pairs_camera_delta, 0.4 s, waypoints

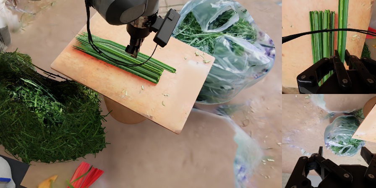R 450 38 555, 4 -1 100, -96 -28 4, 87. L -20 -142 857, -11 45 89, -39 80 -46, 17. Camera 854, 11 -45 -89

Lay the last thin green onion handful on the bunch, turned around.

L: position x=-17 y=-50 z=+71 grip=-17
